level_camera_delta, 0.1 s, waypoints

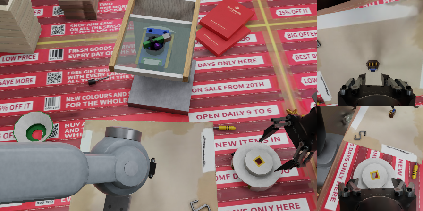R 261 766 320, -47 87 -15, -31 -1 95, 79. L -46 784 303, 6 93 37, -99 0 17, 36. Camera 840, 0 86 51, 100 0 0

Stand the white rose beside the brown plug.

R495506499500499500501 L500500500500500500500
